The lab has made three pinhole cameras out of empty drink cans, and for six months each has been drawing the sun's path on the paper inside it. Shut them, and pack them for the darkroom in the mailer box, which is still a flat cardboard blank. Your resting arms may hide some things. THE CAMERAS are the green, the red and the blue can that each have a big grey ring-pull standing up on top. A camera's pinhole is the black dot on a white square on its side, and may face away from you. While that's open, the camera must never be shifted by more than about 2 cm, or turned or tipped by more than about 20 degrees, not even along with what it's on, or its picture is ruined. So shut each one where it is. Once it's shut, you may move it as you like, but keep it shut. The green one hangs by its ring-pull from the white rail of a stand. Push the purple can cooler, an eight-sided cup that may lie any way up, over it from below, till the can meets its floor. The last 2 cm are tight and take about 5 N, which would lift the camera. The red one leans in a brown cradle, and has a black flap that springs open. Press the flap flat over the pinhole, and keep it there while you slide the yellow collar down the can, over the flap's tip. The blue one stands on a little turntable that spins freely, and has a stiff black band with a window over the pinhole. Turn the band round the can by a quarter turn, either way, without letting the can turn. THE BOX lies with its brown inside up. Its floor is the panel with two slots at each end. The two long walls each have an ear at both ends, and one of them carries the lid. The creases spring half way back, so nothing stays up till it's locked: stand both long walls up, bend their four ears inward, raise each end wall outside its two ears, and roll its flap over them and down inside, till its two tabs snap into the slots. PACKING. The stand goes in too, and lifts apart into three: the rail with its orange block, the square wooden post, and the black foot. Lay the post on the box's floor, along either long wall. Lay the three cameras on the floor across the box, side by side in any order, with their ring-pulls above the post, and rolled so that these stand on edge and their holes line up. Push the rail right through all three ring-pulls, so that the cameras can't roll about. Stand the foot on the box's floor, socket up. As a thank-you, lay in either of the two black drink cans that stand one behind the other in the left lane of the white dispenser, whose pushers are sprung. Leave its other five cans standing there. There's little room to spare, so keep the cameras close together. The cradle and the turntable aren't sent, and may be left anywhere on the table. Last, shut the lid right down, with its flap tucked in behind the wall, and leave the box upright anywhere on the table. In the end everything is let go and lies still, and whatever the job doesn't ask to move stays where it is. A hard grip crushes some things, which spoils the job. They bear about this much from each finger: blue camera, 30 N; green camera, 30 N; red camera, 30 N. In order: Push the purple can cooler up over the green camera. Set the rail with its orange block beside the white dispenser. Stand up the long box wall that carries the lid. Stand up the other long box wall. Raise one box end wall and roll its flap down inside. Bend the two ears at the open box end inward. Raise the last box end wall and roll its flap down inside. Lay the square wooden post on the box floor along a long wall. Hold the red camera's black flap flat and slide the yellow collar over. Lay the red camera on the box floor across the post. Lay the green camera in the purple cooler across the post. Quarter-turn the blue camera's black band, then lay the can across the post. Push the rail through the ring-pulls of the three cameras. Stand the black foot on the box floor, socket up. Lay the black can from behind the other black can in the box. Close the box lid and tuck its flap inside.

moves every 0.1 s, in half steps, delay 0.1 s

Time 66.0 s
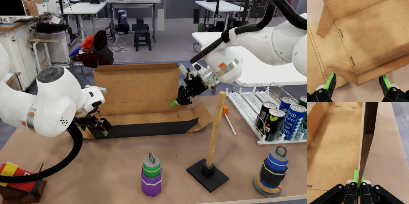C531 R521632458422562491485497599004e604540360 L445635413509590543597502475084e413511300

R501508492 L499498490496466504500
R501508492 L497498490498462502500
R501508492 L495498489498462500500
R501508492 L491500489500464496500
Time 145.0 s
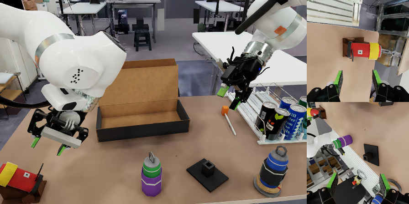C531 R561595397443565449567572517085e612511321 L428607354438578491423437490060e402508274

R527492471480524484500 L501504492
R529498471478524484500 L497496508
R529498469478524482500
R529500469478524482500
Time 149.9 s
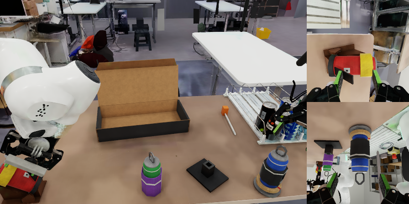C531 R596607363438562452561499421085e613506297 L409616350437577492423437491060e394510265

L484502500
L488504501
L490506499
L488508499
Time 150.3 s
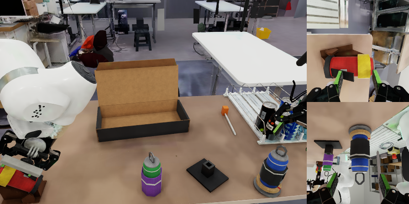C531 R596607363438562452561499421085e613506297 L407617350437577492423437491060e393510264

L488508501
L492506501
L496504502
hold
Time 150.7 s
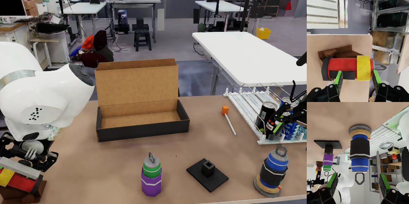C531 R596607363438562452561499421085e613506297 L406618350437577492423437491060e393510264

hold
hold
hold
hold
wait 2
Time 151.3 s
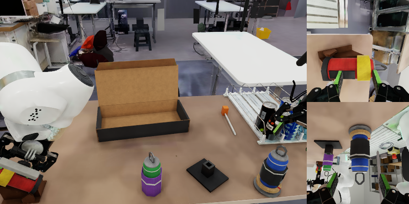C531 R596607363438562452561499421085e613506297 L406618350437578492423437491060e393510264

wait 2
L506504501
L510508501
L516512502
L518514500
L520514500
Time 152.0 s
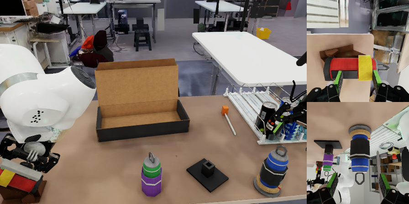C531 R596607363438562452561499421085e613506297 L408619350437577493423437491060e394510265

L516512500
L514510501
L514510501
L516512500
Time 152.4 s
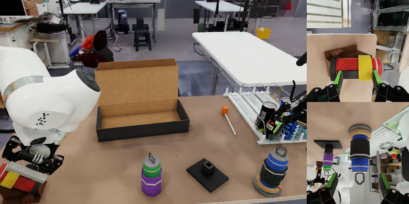C531 R596607363438562452561499421085e613506297 L410621350437577493423436491060e396509267

L516510500
L512508499
L512508499
L512508499
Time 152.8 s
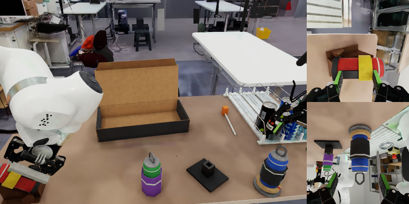C531 R596607363438562452561499421085e613506297 L410621350436577493424436491060e397509268

L512508499
L512508499
L512508499
L512508499
L512508499
L512508499
L512508499
L512508499
L512508499
L512508499
L510498499500498498516
L508486499500498498516
L516462500502494498514
L520442500504490498500
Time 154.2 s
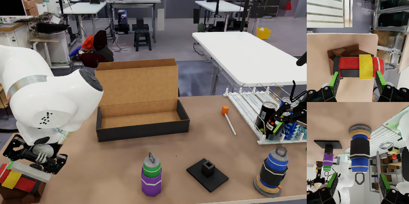C531 R596607363438562452561499421085e613506297 L411619350437578492423437489077e396509267

L516458500508480497500
L504486496513470495500
L496504496515466491500
L500498500517466492500
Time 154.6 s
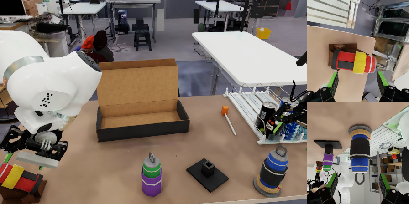C531 R596607363438562452561499421085e613506297 L412613350443581487426443465077e395510264

L500494498517468492500
L500496498517468494500
L498498498517466492500
L496498498515466491500
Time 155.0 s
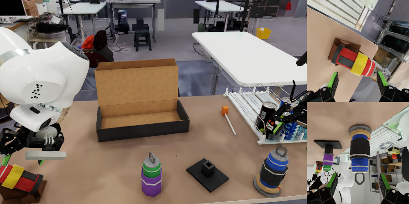C531 R596607363438562452561499421085e613506297 L412612350450585485434451443077e394511261

L496498498515468491500
L496498498517468494500
L498500498517468494500
L496498498517466492500
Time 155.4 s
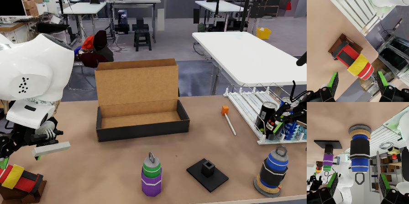C531 R596607363438562452561499421085e613506297 L410611350459590485451465420077e392512256

L496498498517466492500
L496498498517468492500
L498500498515468491500
L498500498515468491500
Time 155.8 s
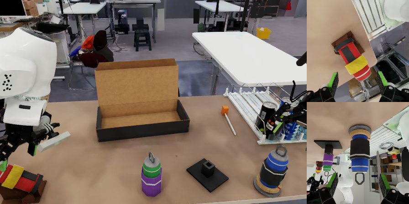C531 R596607363438562452561499421085e613506297 L409611350467593487468476408076e391514250

L496498498517468492500
L496498498517468492500
L496498498517466492500
L498498500517466494500
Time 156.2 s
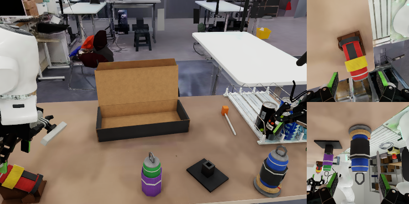C531 R596607363438562452561499421085e613506297 L408610350475596492492490401076e391517243

L498498498517468494500
L496498498517468492500
L498500498509482495500e492512481
Le490504499
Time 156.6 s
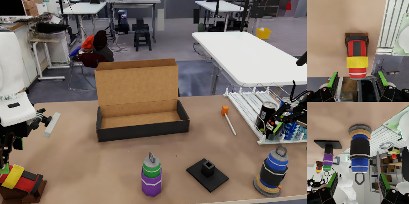C531 R596607363438562452561499421085e613506297 L407610350480598498512501401076e391520237

L506500501
hold
hold
hold
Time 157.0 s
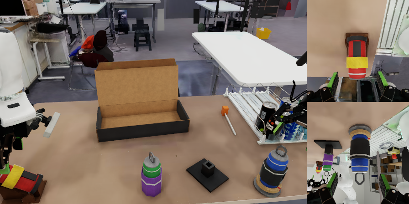C531 R596607363438562452561499421085e613506297 L407610350480598498512500401076e390521237

hold
hold
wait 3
L496520500
L492540501
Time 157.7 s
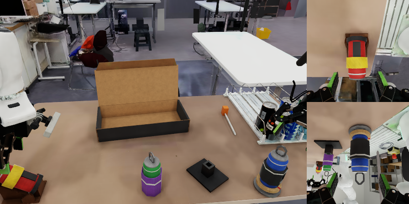C531 R596607363438562452561499421085e613506297 L407610349480598497512499401076e390520238

L490550503
L492540503
L492528503
L496516502
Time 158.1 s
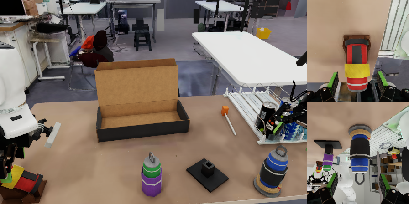C531 R596607363438562452561499421085e613506297 L406619350480598497512499401076e391519240

L496516502
L496514502
L494518501
L494516501
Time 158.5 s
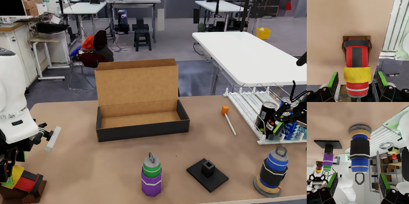C531 R596607363438562452561499421085e613506297 L405622350480598497512499401076e392518241

L496514502
L496516502
L496514502
L496508502e492500503
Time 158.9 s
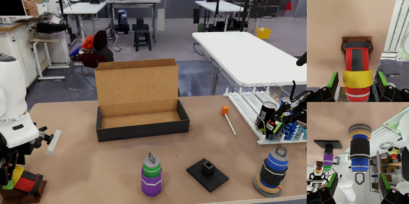C531 R596607363438562452561499421085e613506297 L404625350480598497512499401076e392518242

Le492502499
hold
hold
hold
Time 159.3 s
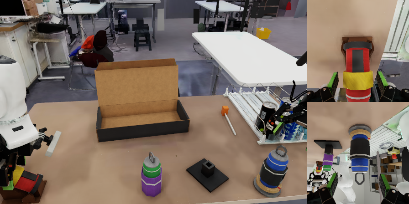C531 R596607363438562452561499421085e613506297 L404625350480598497512500401076e391518243

hold
L500498500502498500481
L500500500500498500481
L500500500500500500484
L500500500500500500494
